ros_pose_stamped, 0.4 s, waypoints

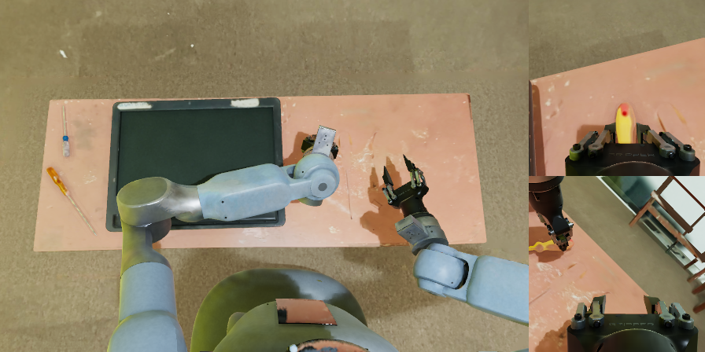R 436 -253 120, 87 11 -48, 41 -69 60, 53. L 531 -84 17, 57 -14 -81, -25 -97 0, 28. Camera 163 60 1095, 23 1 -97, 4 -100 0
right_pose: {position: {x: 0.4365, y: -0.2534, z: 0.1196}, orientation: {x: 0.779, y: 0.364, z: 0.487, w: 0.158}}
right_gripper: {position: 0.0532}
left_pose: {position: {x: 0.5314, y: -0.0842, z: 0.0173}, orientation: {x: 0.943, y: -0.119, z: 0.307, w: 0.037}}
left_gripper: {position: 0.0277}

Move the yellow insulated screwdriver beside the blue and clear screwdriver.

right_pose: {position: {x: 0.4366, y: -0.2542, z: 0.1200}, orientation: {x: 0.778, y: 0.364, z: 0.487, w: 0.157}}
right_gripper: {position: 0.0538}
left_pose: {position: {x: 0.5294, y: -0.0843, z: 0.0573}, orientation: {x: 0.945, y: -0.114, z: 0.305, w: 0.036}}
left_gripper: {position: 0.0000}
